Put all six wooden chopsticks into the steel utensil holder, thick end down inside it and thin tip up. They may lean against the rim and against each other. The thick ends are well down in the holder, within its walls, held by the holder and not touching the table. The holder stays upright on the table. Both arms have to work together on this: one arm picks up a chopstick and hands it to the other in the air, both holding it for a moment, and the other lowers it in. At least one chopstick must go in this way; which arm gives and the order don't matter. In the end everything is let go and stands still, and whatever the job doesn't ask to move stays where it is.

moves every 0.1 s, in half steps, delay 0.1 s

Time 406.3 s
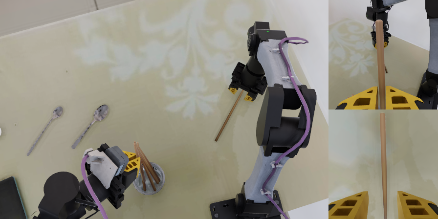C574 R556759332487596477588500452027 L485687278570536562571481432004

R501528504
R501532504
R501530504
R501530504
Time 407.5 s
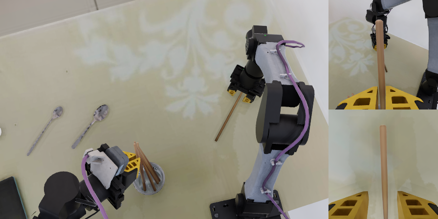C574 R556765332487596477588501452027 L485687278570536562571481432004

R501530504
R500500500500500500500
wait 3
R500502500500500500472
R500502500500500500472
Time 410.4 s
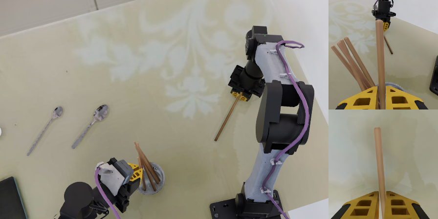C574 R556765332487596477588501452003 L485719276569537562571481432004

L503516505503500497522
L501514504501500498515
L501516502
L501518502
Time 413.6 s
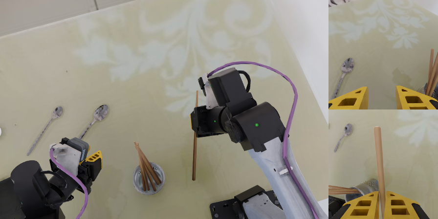C574 R517710299457588521590538523003 L456714286544550575590484458024

R443432474545482519497 L468486512490492506500
R453438483541486518497 L470488510492492506500
R452434485544486521497 L468490512490488508500
R448430484547484523497 L463490513489486509500
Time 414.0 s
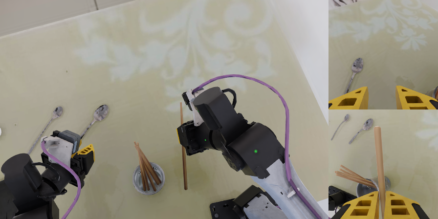C574 R509705292450583525584539538003 L451712289539553575592485463024

R439428475553478525497 L453484518489482511500
R437422472556478530497 L449486521489478511500
R439422479555480532497 L452490518488478513500
R440422483555482534497 L454490516488476513500
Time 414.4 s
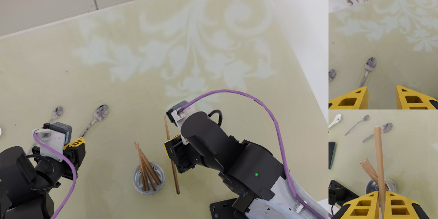C574 R501701284442576529574535557003 L445711293529557577595489472024

R457428498546490529497 L466490509490482508500
R459430499545490531497 L468490510490482508500
R461430498545488531497 L470488510490482508500
R465432492543486531497 L473488509490484506500
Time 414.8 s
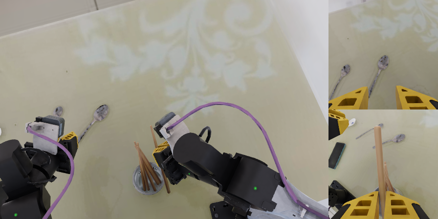C574 R494699280435568533566530569003 L439710296518561577598494481024

R467430493543486533497 L476490506490484506500
R470430496541488532497 L480492505493484504500
R472432496539488532497 L484492504493486504500
R474430497535490530497 L486492505493488504500
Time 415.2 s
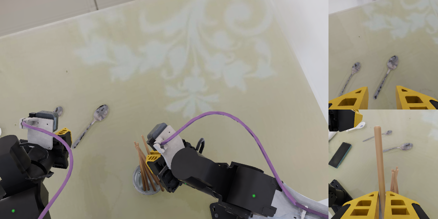C574 R490699277428560535557524578003 L435710297509564576599498490024

R479430500531492529497 L488490505493490502500
R480432499531492529497 L488488505495490503500
R480434497531492529497 L488490505493490502500
R479436492531490529497 L488490505495490505500
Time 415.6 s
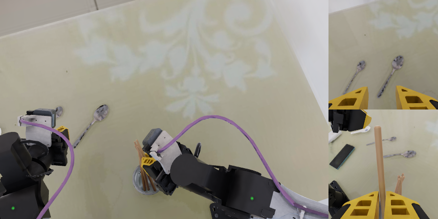C574 R488699276425556535553520582003 L433709298505565576600500494024

R485434496527492528497 L491490504495492503500
R489432501523496529497 L496492501496494501500
R493432504519498528497 L498490499
R495434505518500526497 L500490500
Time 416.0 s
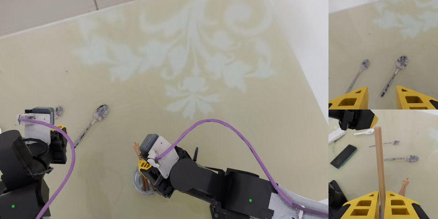C574 R486698275423553535550516585003 L431709298501566575600501498024

R495438503516500525497 L500490500
R497438503514500525497 L502492501
R495444503513500522497 L502494499
R495460503510500517497 L503500497
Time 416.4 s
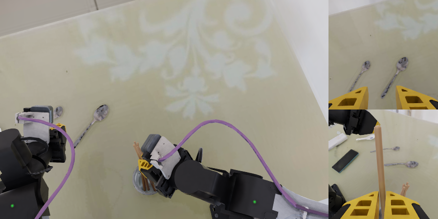C574 R486694275419546537548515586003 L431707299500566575600502498024

R493474502506500510497 L501504496
R496486501 L501504496
R498494501
hold
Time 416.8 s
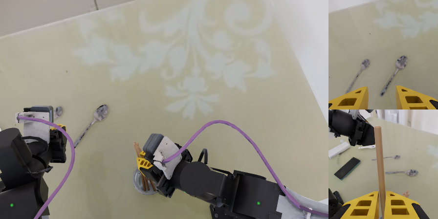C574 R485691276417541538548515587003 L431708298501567574600501498024

hold
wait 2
R502530499
R505560497
R505568497
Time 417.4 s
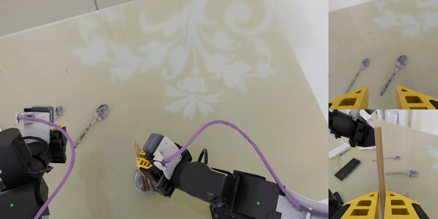C574 R485692276417541538548515587003 L432708298501568574600501498024

R507574498
R502568499
R504578499
R502552499
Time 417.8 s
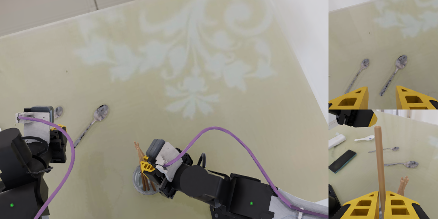C574 R487706275418543538548514587003 L432708298501568574600501498024

R500542500500500506497
R500536500500500508497
R502548499
R502546499
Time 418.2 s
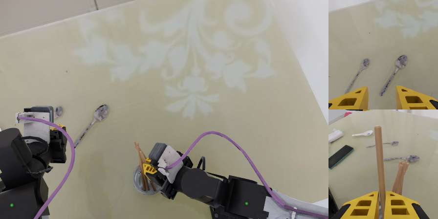C574 R488715275418543538548514587003 L432708298501568574600501498024

R500530500
R500520500
R501518498
R502522499
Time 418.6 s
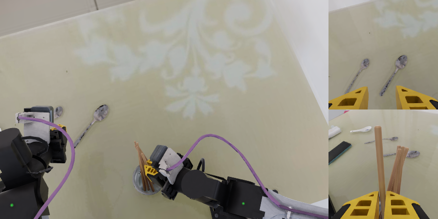C574 R488720275418542538548515587003 L432708298501568574600501498024

R502524499
R502524499
R502522499
R502520499
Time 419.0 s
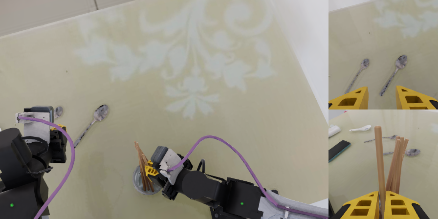C574 R488724275418542538548515587003 L432708298501568574600501498024

R502516499499500502521
R502510499499500502521
R502508499498500501515
R502508499
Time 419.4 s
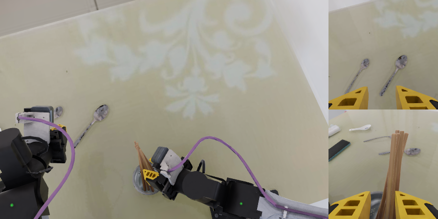C574 R488725275417541538548515587022 L432708298501568574600501498024

R502510499
R502510499
R502508499
R502506499
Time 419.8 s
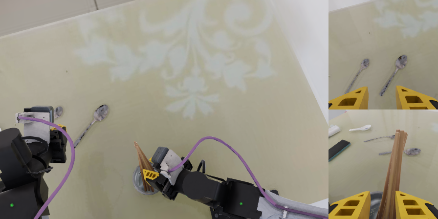C574 R488725275417541538548515587023 L432708298501568574600501498024

hold
hold
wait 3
R517494492
R533486484
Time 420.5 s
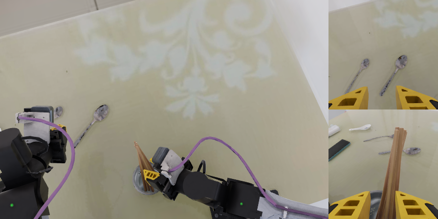C574 R488725275417541538548515587023 L432708298501568574600501498024

R547448480501500498522
R551420475498500491522
R552392477499502489511
R555382482499504489500
